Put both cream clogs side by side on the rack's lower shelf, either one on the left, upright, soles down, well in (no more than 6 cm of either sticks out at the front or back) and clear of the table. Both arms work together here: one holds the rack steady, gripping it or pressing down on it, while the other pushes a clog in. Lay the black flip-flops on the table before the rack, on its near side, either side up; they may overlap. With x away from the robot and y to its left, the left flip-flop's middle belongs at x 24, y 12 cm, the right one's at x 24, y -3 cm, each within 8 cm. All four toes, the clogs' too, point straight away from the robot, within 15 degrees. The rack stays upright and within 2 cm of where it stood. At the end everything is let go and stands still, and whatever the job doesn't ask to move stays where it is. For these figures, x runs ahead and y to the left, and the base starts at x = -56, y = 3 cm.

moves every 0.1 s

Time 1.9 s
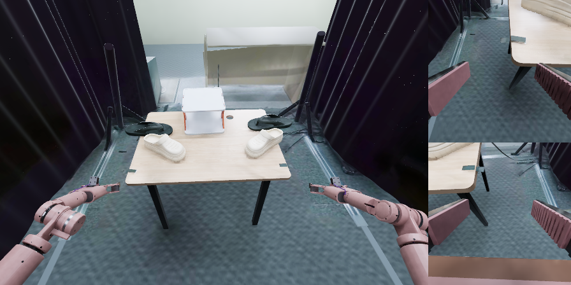C543 R612684382498568574600503500081e615628255 L387683382499567574600498504082e385627254 E500543

Re500500501
R503497504500502501500e500500503 L500497502
R506498506500504502500e498500507 L500497502
R507500507499506503500e497500509 L500497501
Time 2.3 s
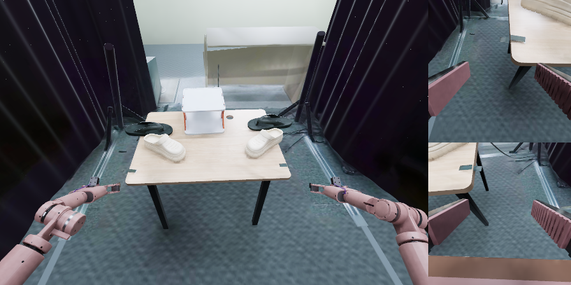C543 R613685382500569572600505495081e614628257 L387683381499567574600498504082e385627254 E500543

R509501507498508505500e496500512 L500498501
R510499509498510506500e495499515 L500498501
R512500510497512506500e494499518
R512500511497513507500e493498520
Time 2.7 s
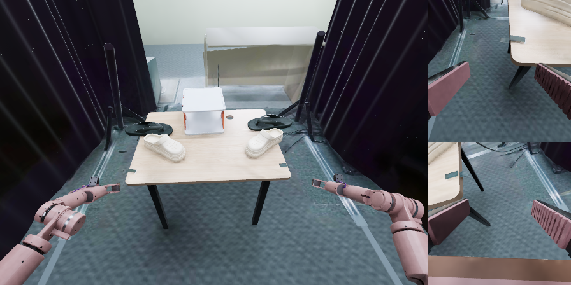C543 R618686385505573568596514477081e611627263 L387683382499567575600498504082e385627254 E500543

R512500511497515508500e492497521
R512500510497517509500e491496523
R512500510496518510500e491495525
R511499509496519511500e490493526
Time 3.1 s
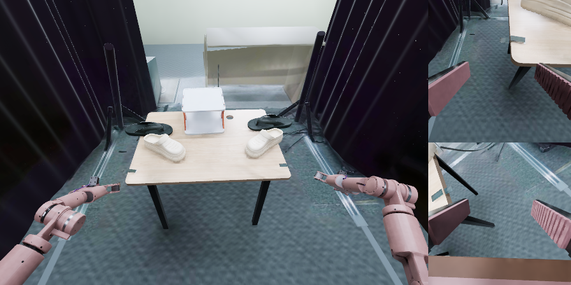C543 R623688389512579560583526451081e607625273 L387682382499567575600498504082e385627254 E500543

R510498508496521511500e489492526
R509498506496522511500e489491527
R506497505496523512500e488489527
R503497503496524512500e488487528
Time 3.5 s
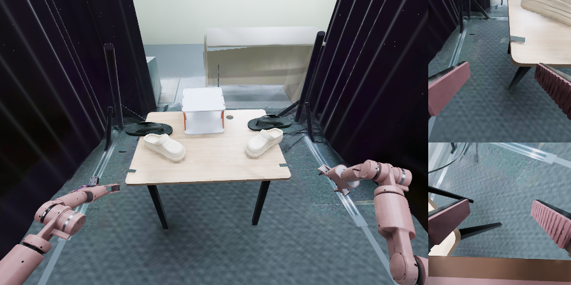C543 R626688389516586549554533423081e602621285 L387682382499567575600498504082e385627254 E500543

R501495502496524511500e488486527
R498494500495524511500e488484528
R495492499495525511500e487482528
R493491498495525511500e487481526
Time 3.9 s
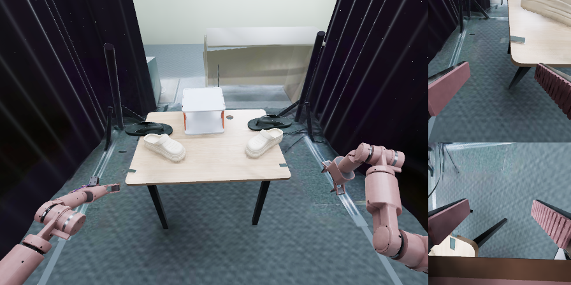C543 R624687388517593534514532406081e596614296 L387682382499567575600498504082e385627254 E500543

R490490496495525510500e488481524
R488488495495525509500e488480522
R487487494495524508500e488480521
R485486494495523507500e489479520
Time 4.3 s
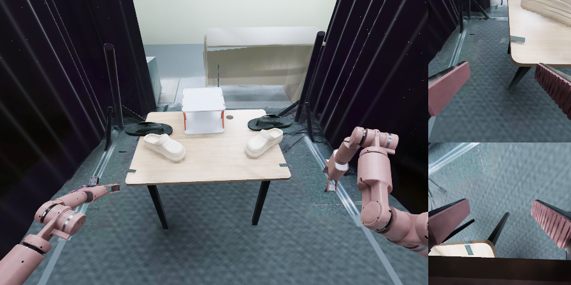C543 R619683384515597518472522406081e591606305 L387682382499567575600498504082e385627254 E500543

R484484493495522507500e490479518
R484483492495520506500e490479517
R484483492494519504500e491479515
R484483493495518504500e492480514
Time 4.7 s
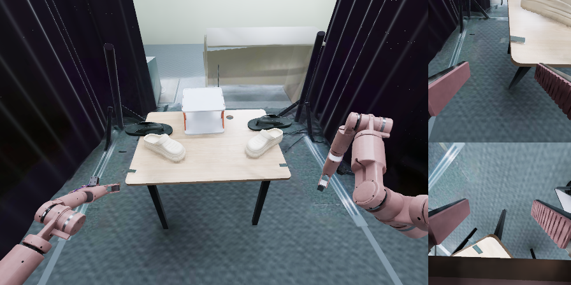C543 R611676379511599505442510419081e586597312 L387682382499567575600498504082e385627254 E500543

R485483493495517503500e492481512
R485484493495515502500e493482510
R487484494496513502500e493485508
R489486494497511501500e494487506
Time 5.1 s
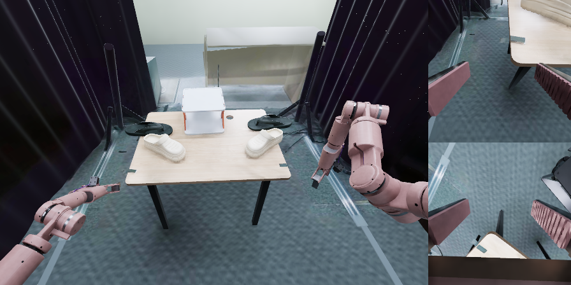C543 R605670375508600495425502434081e584590317 L387682382499567575600498504082e385627254 E500543

R492488496498509500500e495490504
R494490497498507501500e497491504
R496492499499505501500e499493504
R498496500e499496502
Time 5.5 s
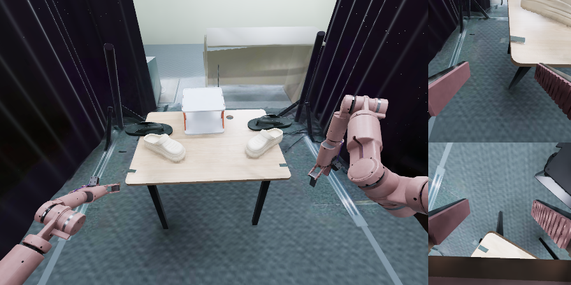C543 R602666373506599491419500441081e582587318 L387682382499567575600498504082e385627254 E500543

Re500498501
R501499501
R502499502
R501499502
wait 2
L511499504499502499500e504500505
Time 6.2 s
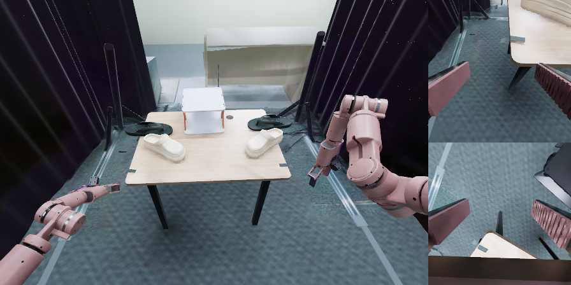C543 R602666373506599491419499441081e581586318 L388682382499567574600498503082e386627256 E500543

L539495515498506498500e513500520
L574486528498511497500e523498537
L606473534497518496500e533494551
L625456533498524497500e540486559
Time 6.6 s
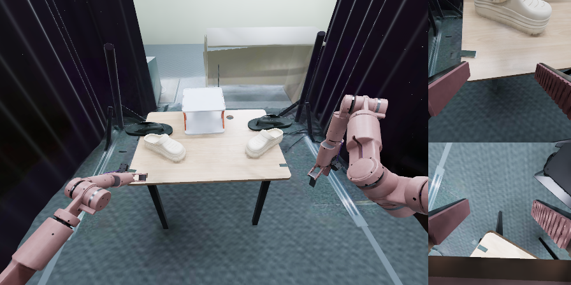C543 R602666373506599491419499441081e581586318 L423675393518570569598494481082e396624271 E500543

L630442526500527499500e542478560
L624435514501528501500e542471555
L605436503502525503500e537469546
L579446497503520504500e529472534
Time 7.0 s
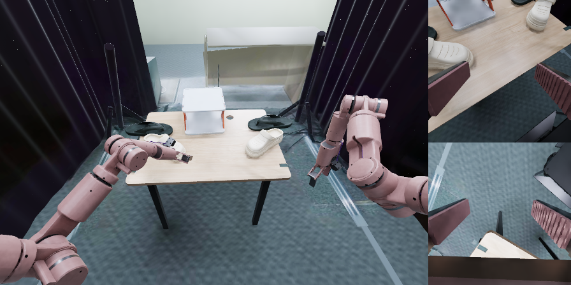C543 R602666373506599491419499441081e581586318 L472650397541571558584497445082e412614292 E500543

L545466496503513503500e517482519
L517485499502505501500e507493507
L503497500
hold
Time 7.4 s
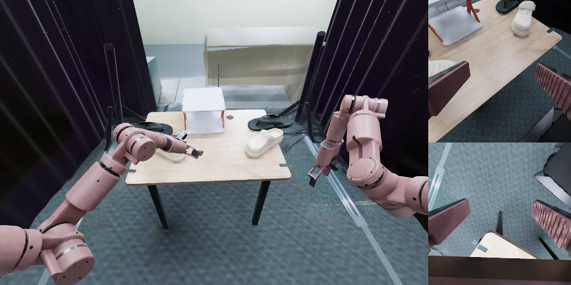C543 R602666373506599491419499441081e581586318 L480643396544570556579500439082e416610297 E500543

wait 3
B505500499
B510500500
B515500500
B518500500
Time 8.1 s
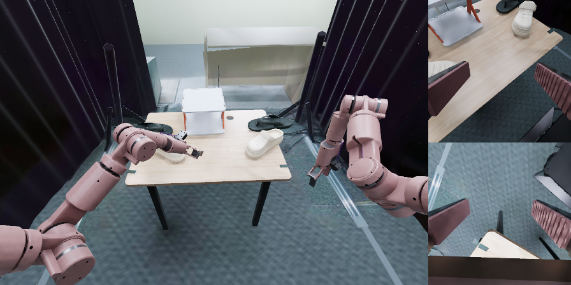C542 R605662376506599491419499442081e584583321 L483640400544570556579500438082e419606300 E500543

B519500501
B520500501
B520500501
B520500501
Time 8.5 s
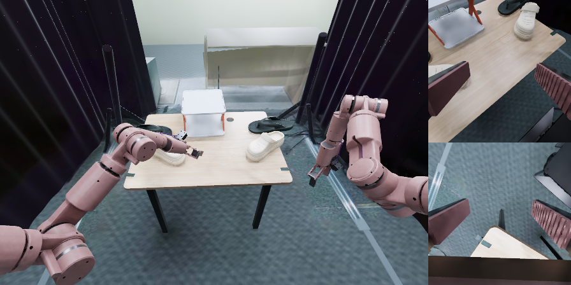C542 R601666373506599491419499442081e581587318 L479644397544570556579500438082e415610297 E500543

B520500501
B519500501
B519500501
B519500501
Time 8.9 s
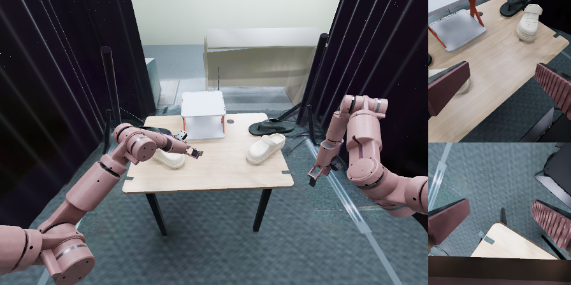C543 R603669373506599491419499442081e582589318 L481646397544570556579500438082e417613297 E500543

B519500501
B520500501
B520501502
B520501502
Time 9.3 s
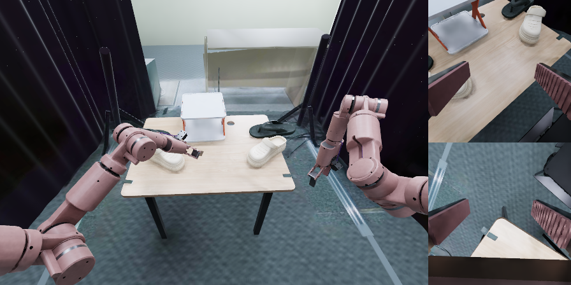C542 R602666371506599491418499442081e581586317 L481643396544570556579500438082e416610297 E500543

B520501502
B519501501
B519501501
B519501502
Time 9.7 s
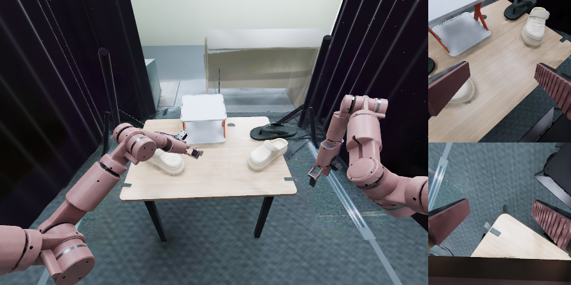C543 R604667370506599491419499441081e583588315 L482645394544570556579500439082e418612294 E500543

B519501502
B520501502
B520501502
B520501502
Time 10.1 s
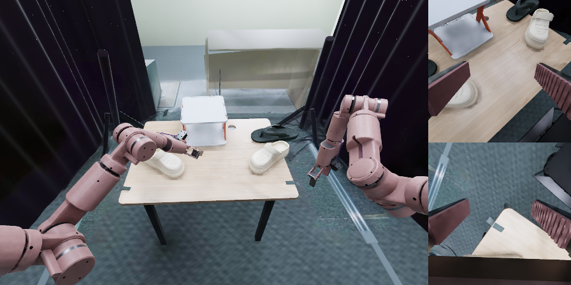C542 R604668375506599491419499441081e584588320 L482645398544570556579500439082e418612298 E500543

B519501501
B519501501
B519501502
B519501502
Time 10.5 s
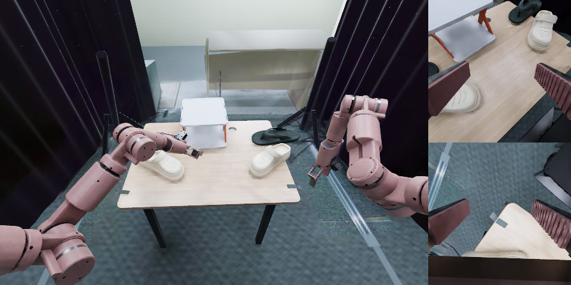C542 R599662373506599491419499441081e579582319 L477639397544570556579500439082e413606297 E500543

B520501502
B520501501
B520502501
B519502502
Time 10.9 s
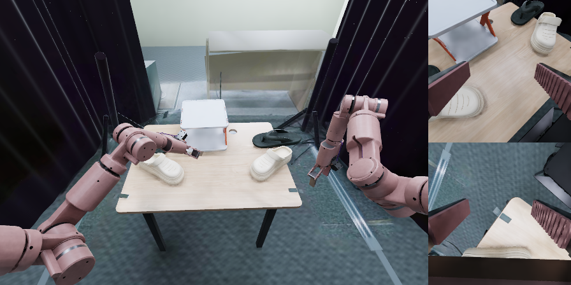C543 R602665372506599491419499442081e582586317 L481643396544570556579500439082e416609296 E500543

B519502502
B519501502
B519501502
B520501501
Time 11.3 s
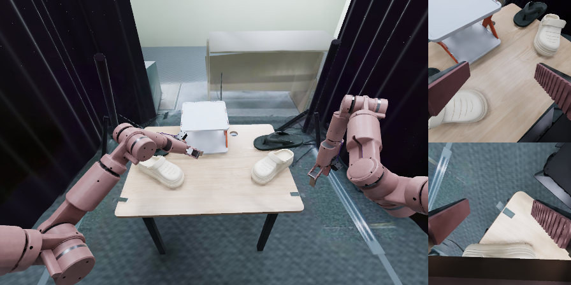C543 R597668373506599491419499442081e577588318 L476645397544570556579500438082e411612298 E500543

B520501501
B520501502
B520501502
B519502502
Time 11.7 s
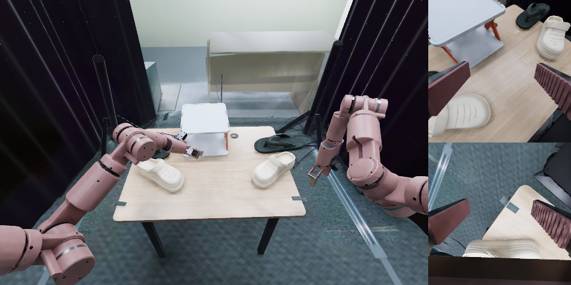C542 R604667378506599491419499441081e583588323 L482645401544570556579500439082e418612301 E500543

B519502502
B519502501
B520501502
B520501502
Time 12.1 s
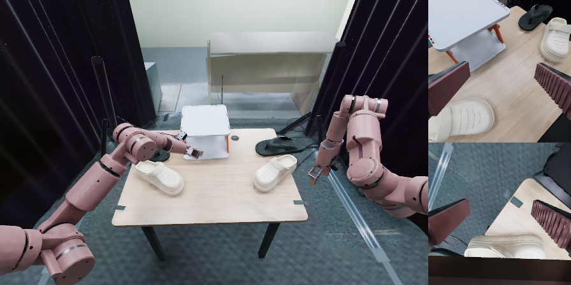C543 R603661371506599491418499442081e583582316 L482639396544570556579500438082e417605296 E500543

B520501502
B520501501
B519501501
B519501502
